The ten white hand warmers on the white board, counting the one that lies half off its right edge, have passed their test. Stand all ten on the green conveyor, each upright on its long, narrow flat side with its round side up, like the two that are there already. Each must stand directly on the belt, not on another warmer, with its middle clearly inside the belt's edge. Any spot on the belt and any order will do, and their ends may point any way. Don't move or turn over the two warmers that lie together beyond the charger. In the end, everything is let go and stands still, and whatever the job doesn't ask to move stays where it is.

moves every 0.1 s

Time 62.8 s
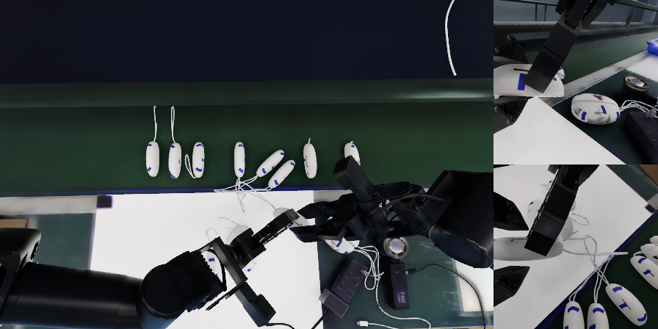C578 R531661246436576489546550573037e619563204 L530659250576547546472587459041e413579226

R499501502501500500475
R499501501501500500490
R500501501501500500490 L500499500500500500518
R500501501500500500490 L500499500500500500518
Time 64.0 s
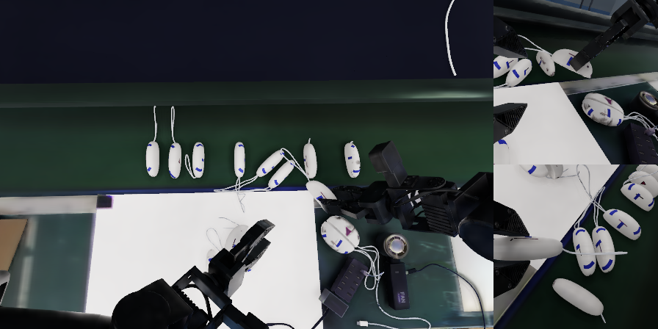C578 R555667263450586514575534556030e621559198 L516658242562556555495573432057e405577212

R565505526505528485490e497496470 L480507494477468494500
R564504526505528485490e490504470 L479508494477467494500
R562504526506528487490 L479509494476466494500
R563504528506527486490 L479509494476466494500e508500455
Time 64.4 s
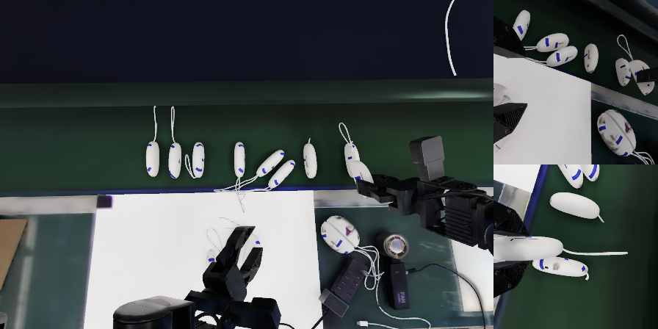C578 R582669275480591536596512524030e618560189 L507662239541571557536545418057e407578198

R553504523505523489490 L479508494476466494500e510498455
R540502520504518492490 L477509493476466494500
R524501512502511495490 L477508494477467494500
R510499507501505498490 L476509495478468495500
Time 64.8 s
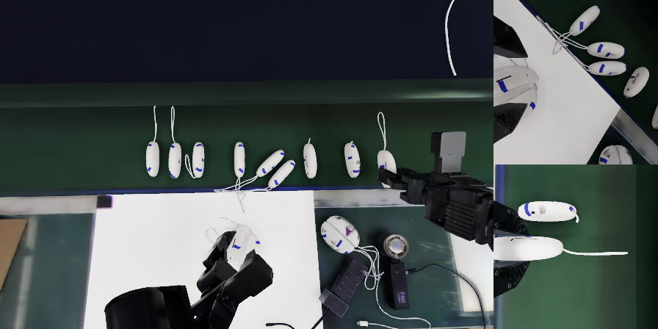C578 R596670280499591541600500503030e613564186 L500666234524587544574513434057e411577183

R503499503 L479508496482474496500
R501499502 L482507498486478497500
R501499502 L487505500492486499500
R501499502 L491503502496493500500
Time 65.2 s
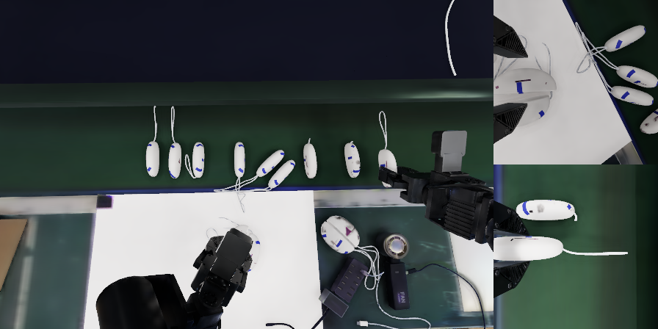C578 R596670281499591542600500502030e613565186 L495668232518593533588500453057e416576175

L494502502
L495501504
L497500504
L496500504
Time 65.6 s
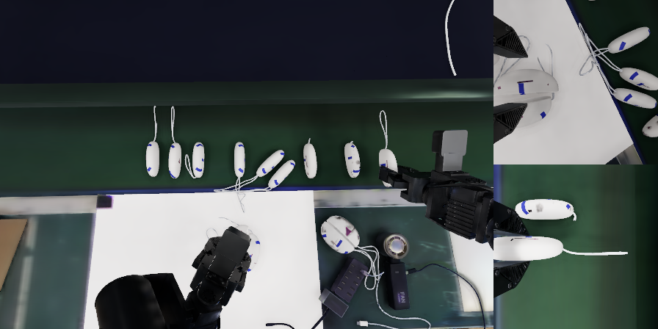C578 R596670281499591542600500502030e613565186 L494668233517593533589499454057e416576174

L497500503
hold
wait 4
R500505504 L500504500500500500493
R500510508 L500507499500499500493
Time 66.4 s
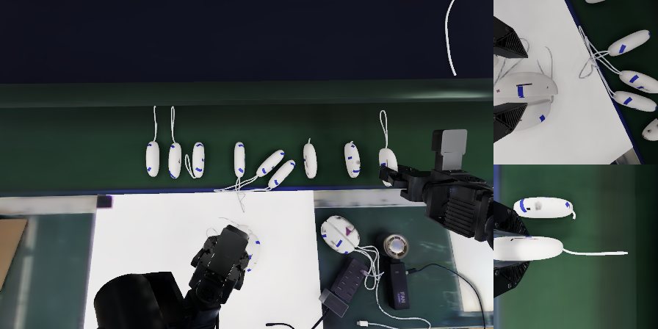C578 R597671282499591542600500501030e612566188 L493669233517593533589500455055e416576174

R498520516 L501514498500499500495
R497527523 L502519497500499499500
R497525521 L503522496
R497520516 L505522495
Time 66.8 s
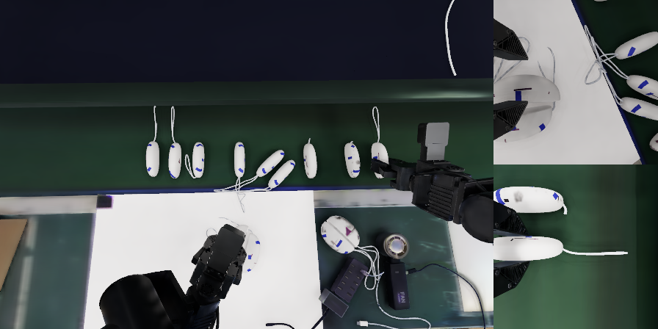C578 R596681289499591542600500501030e609571195 L493676234517593534590500457052e418577175

R498513508501500500517 L505518496
R498508502500499500517 L502517496
R500500500500500500515 L500500500500500500500
R500500500500500500506 L500500500
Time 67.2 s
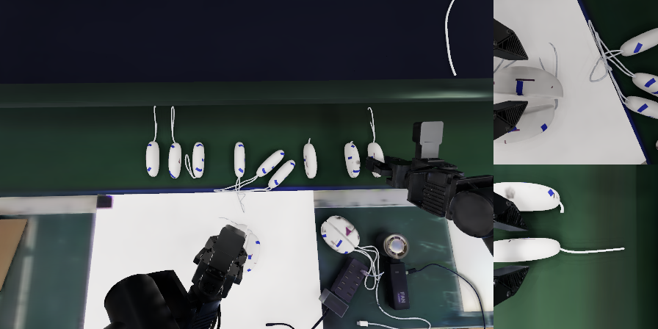C578 R596683290499591542600500501045e607573197 L494678233517593533590499457052e418578175

L501499504
L496506501
hold
hold
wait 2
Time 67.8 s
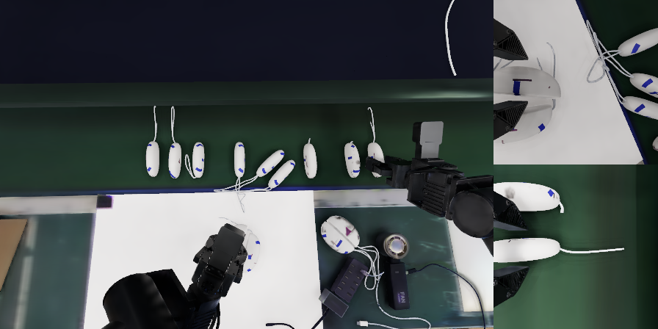C578 R596683290499591542600500502045e608573197 L493678234517593534590499457052e418578176

hold
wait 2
R500495500 L500500499501503501500
R500490500 L500501499500505501500
R501478500500500500506 L502503496499509501500
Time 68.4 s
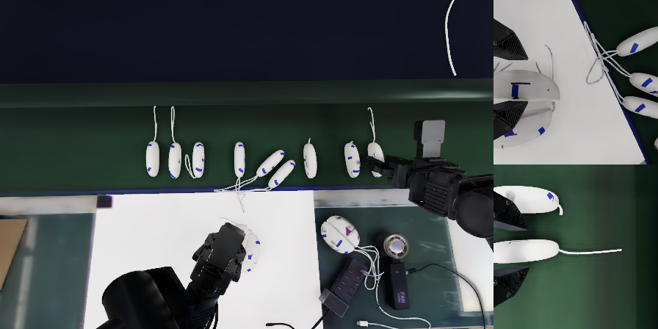C578 R596680290499591542600501502046e609572196 L492679235518593533588500453052e417578177

R501470499500500500506 L502503496500511500500
R496469499500498500505 L502505497500508500500
R490474496499496501500 L501507496500504501500
R480482492498493503500 L502507495
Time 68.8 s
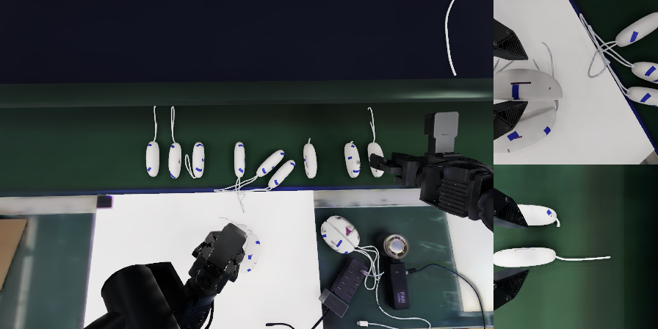C578 R593670290497591541600502504051e612568194 L492681235520593532584501446052e416578180

R474488490498491504500 L503506495
R469492488497490505500 L503504496499501499479
R467494486497489506500 L503501496499501499479
R467493487497489506500 L502500496499501500483
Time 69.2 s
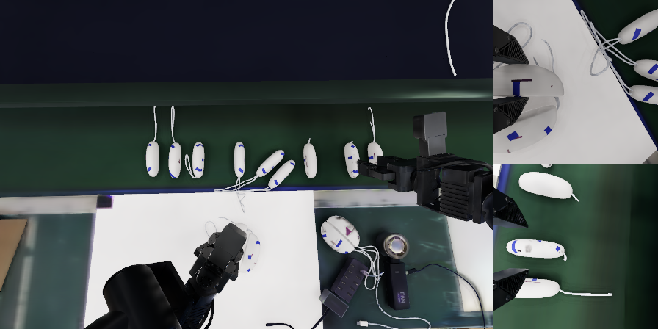C578 R580666285483592536598510519051e615566195 L492682235520593532584500446041e416579181

R468492488497489505500 L502500496500501500490
R467492489497489505500 L502491496500500500490
R467492489497489505500 L502482496499500500490
R467492489497488506500 L503469499501502500490
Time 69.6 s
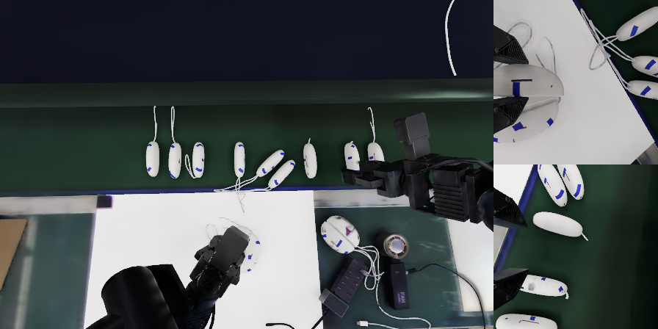C578 R567664279471591528592519534051e617564198 L493677233521593531583500445041e415578180

R467492490497488506500 L500460506504504501490
R468492490497489505500e498503509 L503467512510511502490
R467492490498489505500e497505509 L506477518515518503490
R465491490498489506500 L511487517518526503490
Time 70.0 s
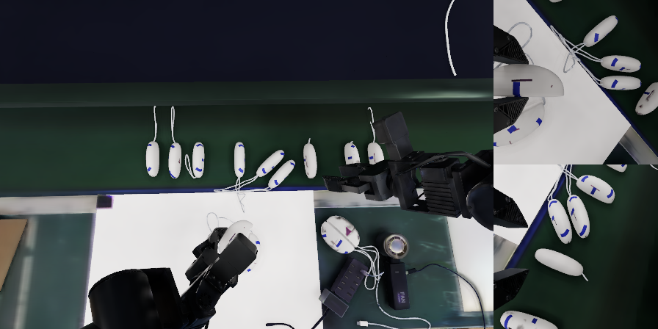C578 R554661275460590519584528547051e617565202 L495666239524588542572513431041e409576185

R466492489497489506500 L513492520522530504490
R468492490497489505500 L510495521524532506490
R468492490497489505500 L511496520524532506490
R466491490498489506500 L510496521525532506490
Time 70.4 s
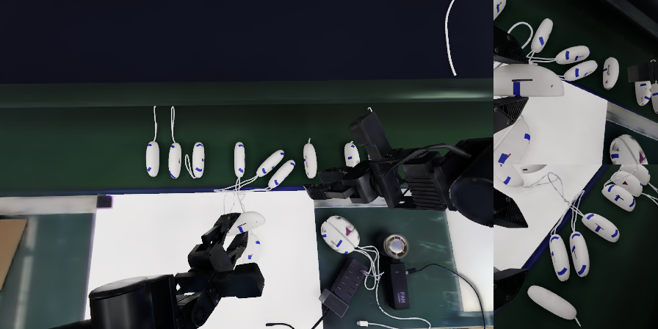C578 R541658270451587507573537557051e615567207 L500663248541572556535544417041e402574199

R466491490498489506500 L509497521525533506490
R466492489497489506500 L508497521524533506490
R466492490497489506500 L507497523525532506490e492492528
R467492490498489505500 L507497524524530506490e495493526
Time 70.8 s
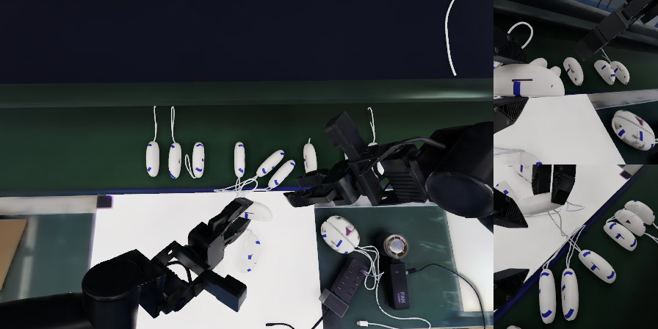C578 R527655265443582496560545566051e613569214 L505660256563555555494573432041e398571211

R467492490498489505500 L506499522523528506490
R472493491498491505500 L505498520519523505490
R478495494498493503500 L504499518514518504490
R488497497499496501500 L504499510508510502490
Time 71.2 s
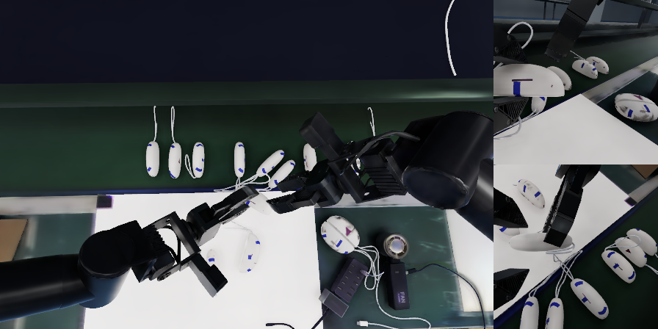C578 R517653262440579487550550571051e609572219 L507660264575547547473586457041e398570220

R493498500 L501500505504504501490
L502500497
L502500497
L501500497
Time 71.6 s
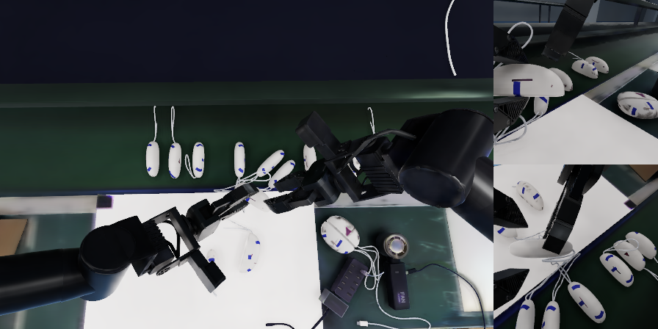C578 R516652262440579486549550571051e609572220 L507660264575547546471587459041e398569221

L501500497
L501500498
hold
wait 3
R497503499
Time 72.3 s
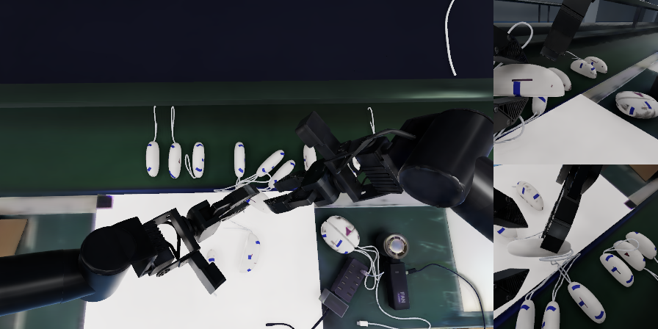C578 R516652262440579486549550571051e608572220 L508660264576547546471587459041e398570221

R493507499500500501500
R487514498
R483519496
R483517495
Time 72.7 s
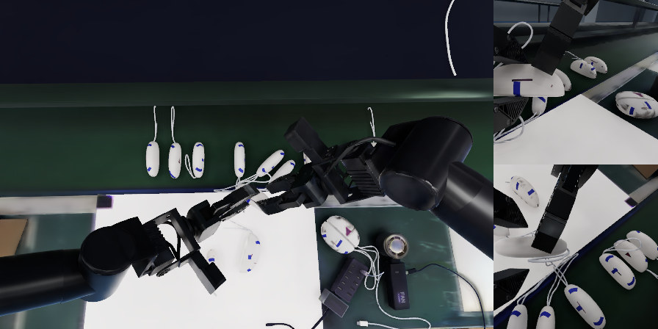C578 R511658261439578486549550571051e605575220 L508660264576547546471587459041e398570221

R487514496
R493509499501500501469
R496504499501500501469
R499501498500500500475
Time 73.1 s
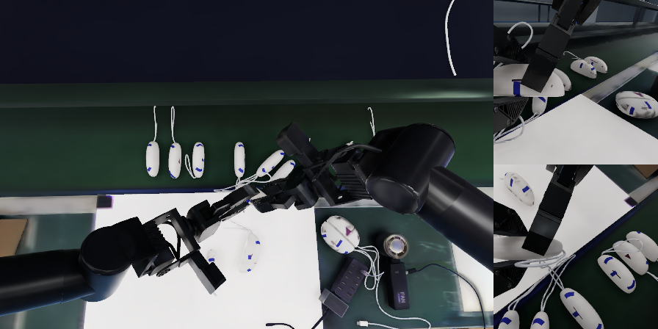C578 R509661261439578487548550572030e602577220 L508660264576547546471587459041e398570221

R500501498499500500490
R500501499499500500491 L500499500500500500518
R501501499500500500491 L499499500500500500518
R503503502 L494496497500500500515
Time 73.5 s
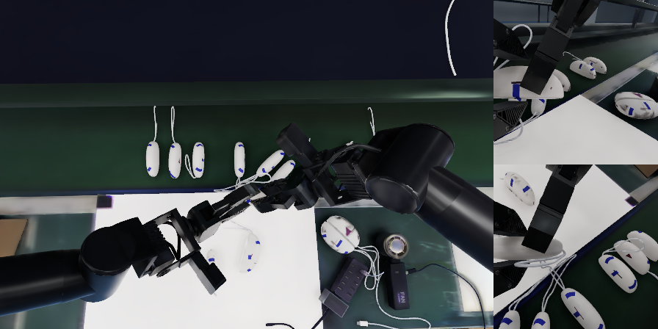C578 R509661260439578487548550572030e602577220 L508659264576546546472587459052e398570221

R505504506 L488494494500500500506
R514507512500502499490 L483493487499502503507
R523509517501504498490 L481493480499505507506
R542509517503509495490 L488500476499511515500
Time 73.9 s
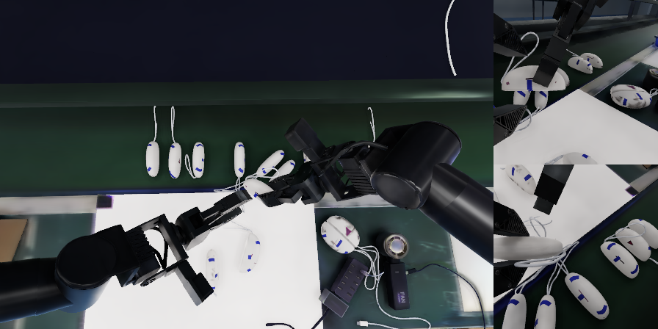C578 R516665265440580490553548570029e605575219 L502657258575553541462584461062e393564220

R556507515504514493490 L496507475499517522500
R566506510504517492490 L504508476500522525500
R569504509504518491490 L507509476500524528500
R571504508504518490490 L511509477500525529500
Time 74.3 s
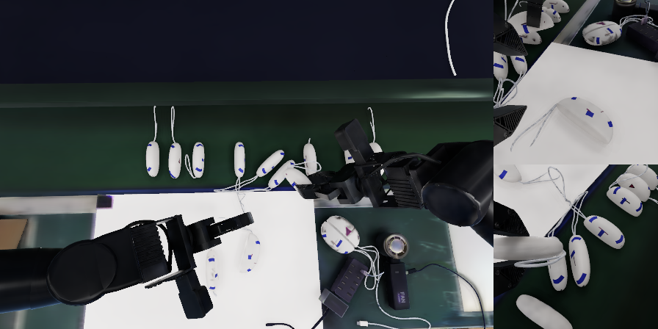C578 R541667271450586509573536558029e614568208 L501663246557580518423560478062e394563227

R571504509504518491490e515484466 L515508477500526528500
R571504508504518491490e510486466 L515508478500526528500e541522532
R571505508505519491490 L515509478500526528500e553525532
R570504508505519491490 L516508482500523525500
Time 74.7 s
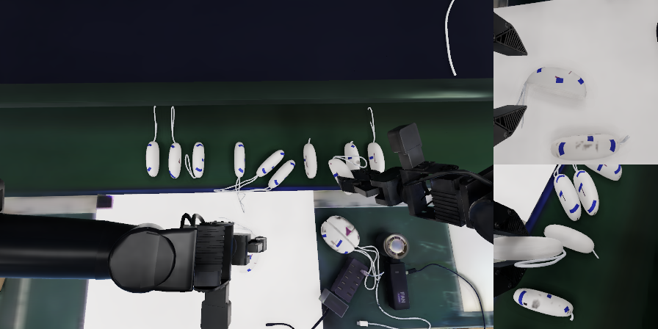C578 R569668275466590526589522539029e618562196 L504668235521598502403521510062e410571239

R572505507504519490490 L517507483501522523500
R572504508504519490490 L512507484500516517500
R571504509504519491490 L510504489500510510500
R565504508504517492490 L503503496500504505500
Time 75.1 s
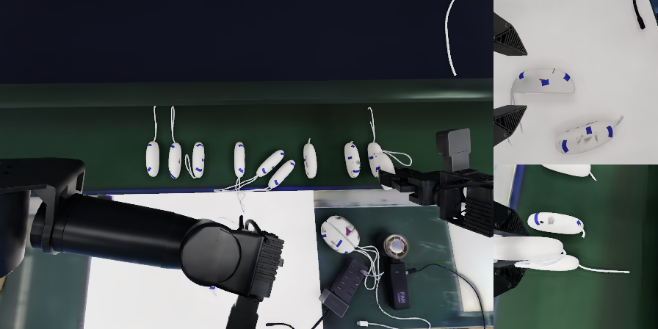C578 R597670279487592538599507515029e619560189 L508670230501600500404501529062e428576246

R560503508504516492490 L501501498
R540502505503511495490 L498501499
R523501503502506498490 L498501499
R510500502 L498501499
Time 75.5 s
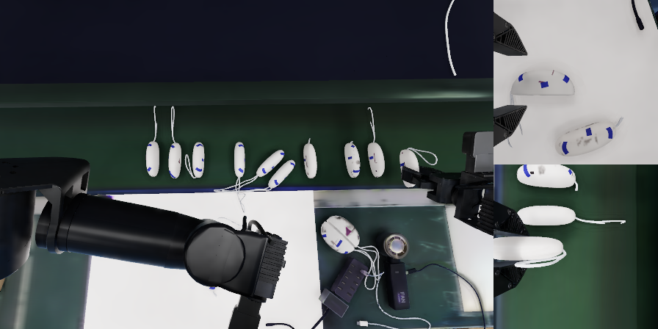C578 R611671281498591542600501502029e617561187 L508670230500600500404500529062e429576246

R504500501 L498501499
hold
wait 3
R501504505 L500502500
R501509510 L500505501
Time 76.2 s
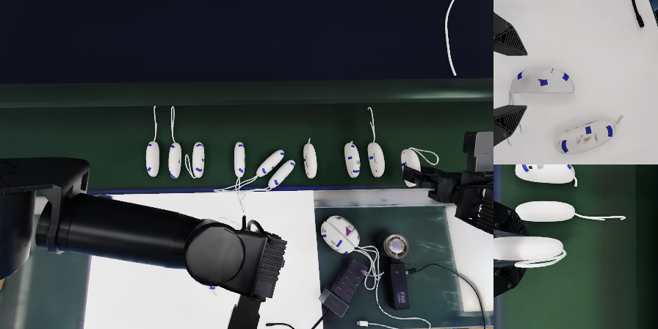C578 R612672282499591542600501502029e617562189 L508671230499600500404499529062e429576246

R499518519 L501514501
R498525525 L502522501500499500500
R497523523 L501525500
R497519518 L502524499
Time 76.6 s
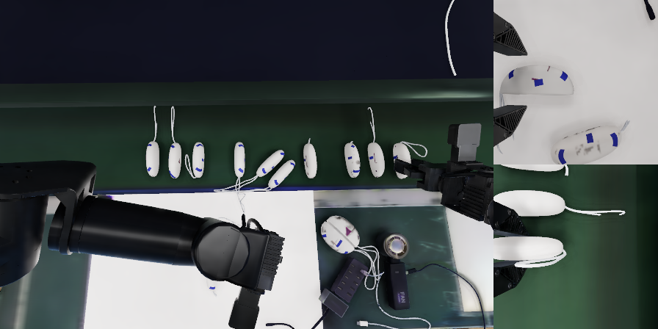C578 R612681289499591542600501502029e613568196 L508679231499600500404499528062e432578245

R498512510500500500518 L501517499
R498507504500500500518 L501510499
R499502502500500500515 L502505499500500500468
R499501500500500500506 L502502499500500500468
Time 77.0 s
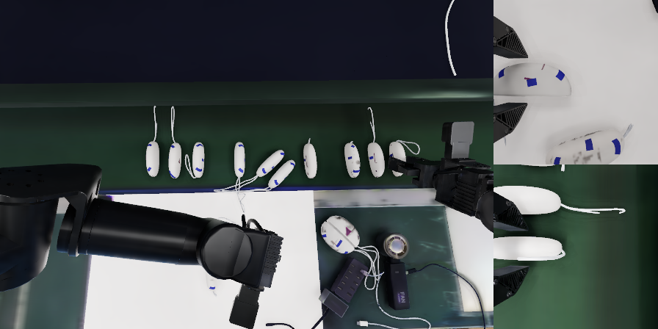C578 R612684291499591542600500502045e612570198 L508683231498600500404499528049e433579244

R499495499 L502500499500500499475
R499491497 L501499500500500499490
R499478490500500501506 L502490500500500499490
R498467485499499501506 L501482500500500500490e492500497
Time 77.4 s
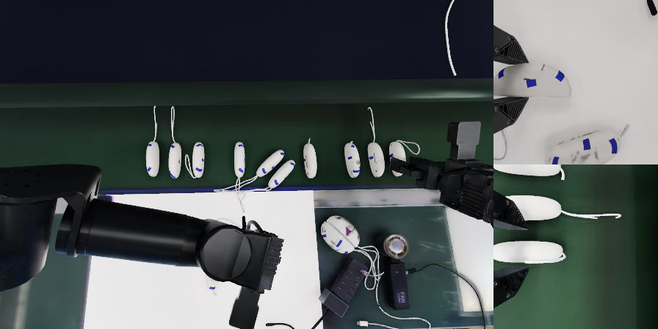C578 R611677288497591542600502502048e614567195 L507681230498600500404499529041e432578244

R484466480498496506505 L504469506500497498490e486497498
R469470478497494512500 L509459512500494496490
R452479475495492519500 L518464529502486489490
R442485475494491523500 L525473545503478483490
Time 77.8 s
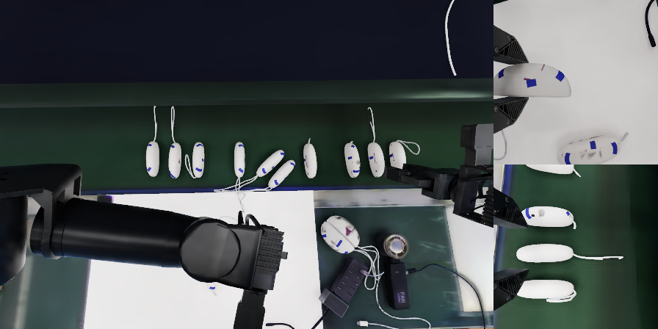C578 R595667280474589537597524510051e619559190 L512668235509600501402508517041e426577243

R438488475493490525500 L527481555503472480490
R437488475493489526500 L531485558502469478490
R438488477493489526500 L530488557502469478490
R438488478493490526500e493513512 L528490555502470479490
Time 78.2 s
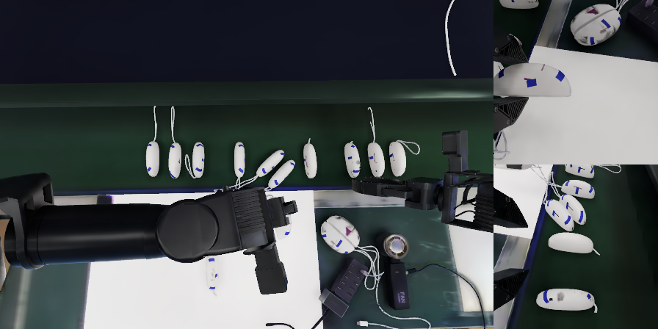C578 R568661270437575522578560519051e620560193 L525663257536592513410538478041e420578237

R437488478493490526500e489518513 L520493541501477485490e502511479
R435488479494490526500 L513495529501485490490e504509484
R446490483495492521500 L508496515501492494490
R455492487496494516500 L502497509500497498490
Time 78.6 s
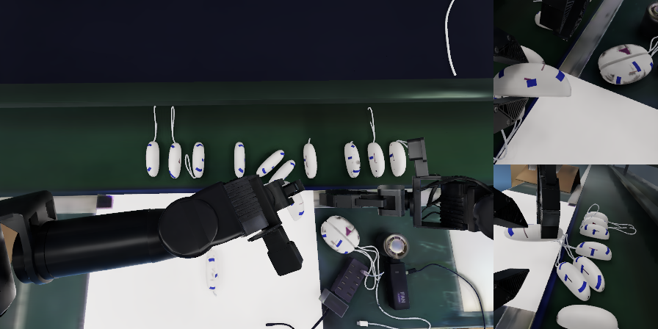C578 R547656262415553508553582521051e615566198 L530662265544587521421549463041e421580232

R474496493498496509500 L501497506
R488498497499498504500 L501496508
R497500500 L500496508
L500496508
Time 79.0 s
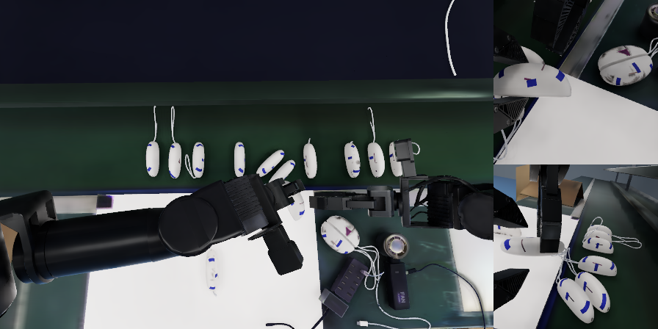C578 R540655260411545504545587521051e613569200 L530662265544587520421549462041e421580232

L500498506
L500498503
L500499502
hold
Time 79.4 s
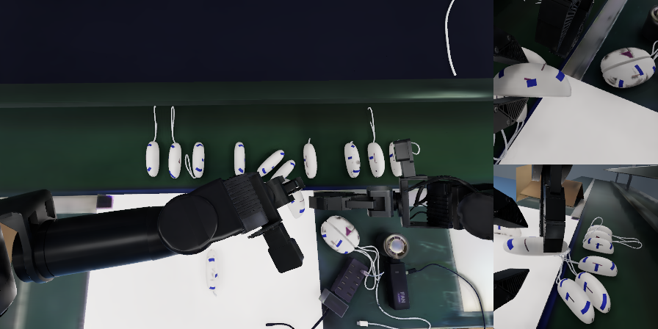C578 R540655260411545504545587521051e613569200 L530661267544587521421549462041e421580232

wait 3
R496501501
R491503501
R482507502499501501500
R476510502
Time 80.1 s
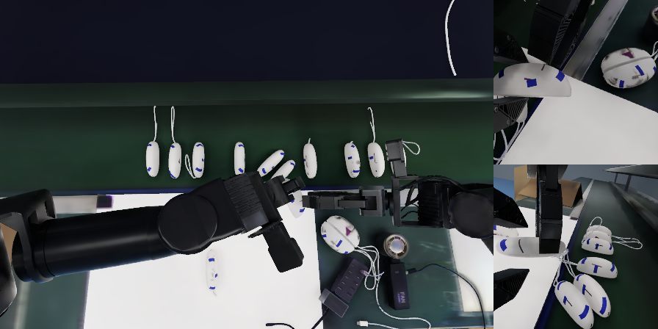C578 R535657261411545504545587521051e610571200 L530661267544587521421549462041e421580232

R477510502
R482508502
R490505501500500500468
R495502500500500500469
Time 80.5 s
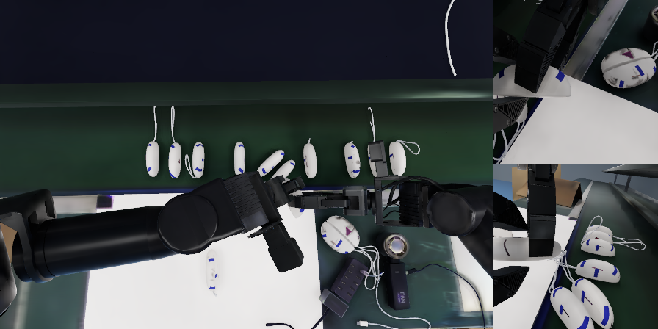C578 R529660261410544504544587520037e606574201 L530661267544587521421549462041e421580232

R500501501500500499476
R500500501500500500490
R500500501500500500490 L500500500500500500518
R500500500500500500490 L500499499500500500518
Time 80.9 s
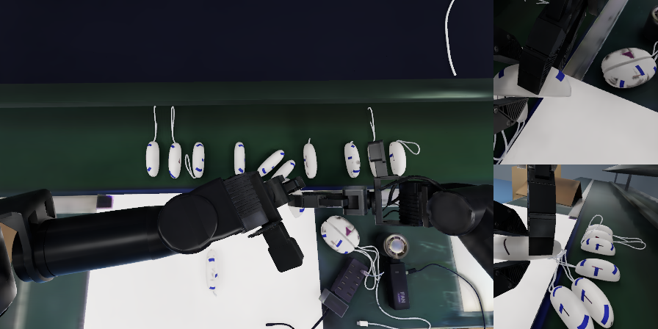C578 R529660261411545504544587520030e606575201 L530661267544587521421549462047e421580232

R502504501 L497494498500500500515
R504508502 L494488497500500500506
R513513505501501498490 L484484490499501501496
R521515508501502496490 L478481484497502502495
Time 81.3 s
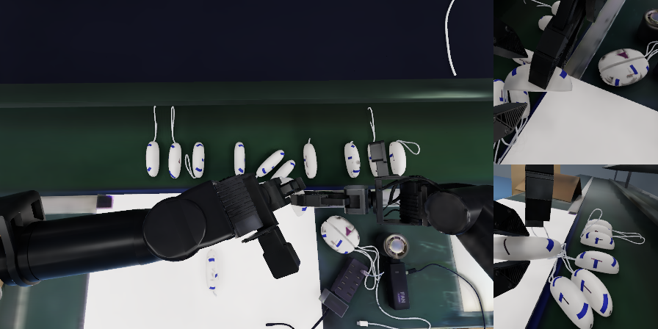C578 R532664262412546505546586520030e607574202 L526656264544588519421548463055e416578232

R540513510502504490490 L467493471493506506500
R555509513504505485490 L460503462490510509500
R567504515505507481490 L453513455487513511500
R569502513505508480490 L452517448486514512500
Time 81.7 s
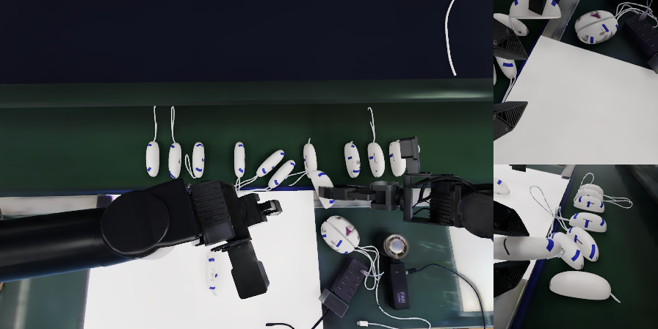C578 R554668268425564515566572520030e613569199 L511657249534594500411533469053e407573232

R570502512505508479490 L451519447486514513500
R570502512505507479490 L452519445485515513500
R569501512505507479490 L451519447485515513500
R570501513505508479490e505490484 L450519448485514513500e496499494
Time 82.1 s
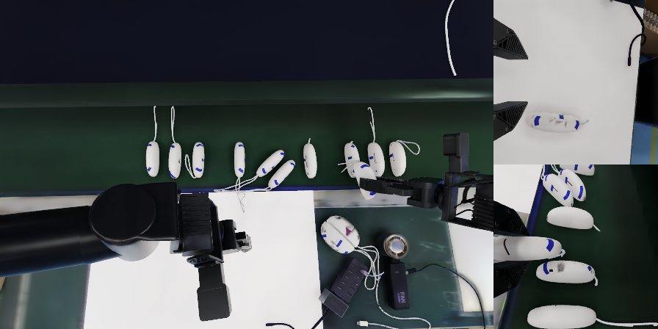C578 R583669274450582527587547516030e618561193 L492664228515596475402511484053e404570232

R569501512505508479490e501494485 L458517455488512511500e498502493
R568501513505509480490 L467514462490508508500
R568501513505508480490 L481508476494505505500
R568502514505508480490 L489504484496503503500
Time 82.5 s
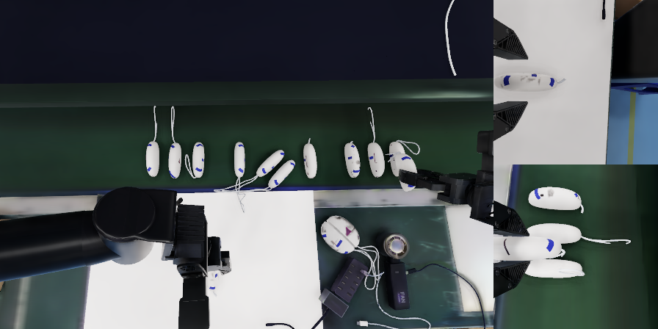C578 R611670279480590538598518508030e619560189 L481668218503593464400501493053e403570231

R559502511504507483490 L495502490
R549501509503505486490 L497501493
R529500507502503492490 L498501494
R514499505502502496490 L498501494
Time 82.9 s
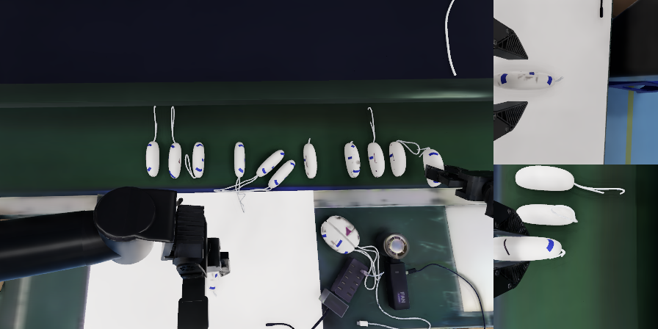C578 R627671282497591541600502503030e619560189 L481668217503593463400500493053e403570231

R505499503 L498501494
R503499501 L498501494
L498501495
L499500497
